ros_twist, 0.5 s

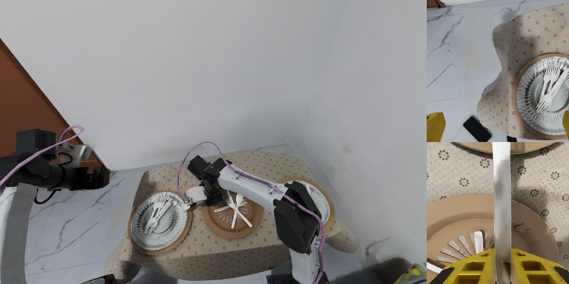R 292 -15 96, 11 13 -98, 95 27 14, 10. L 279 360 303, 47 2 -88, 2 -100 -1, 94. Camera -47 -26 795, 69 -2 -73, -5 -100 -2

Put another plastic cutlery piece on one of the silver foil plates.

right_twist: {linear: {x: 0.003, y: 0.111, z: -0.008}, angular: {x: 0.07, y: -0.11, z: 0.47}}
right_gripper: {position: 0.006}
left_twist: {linear: {x: 0.000, y: 0.000, z: 0.000}, angular: {x: 0.00, y: 0.00, z: 0.00}}
left_gripper: {position: 0.094}
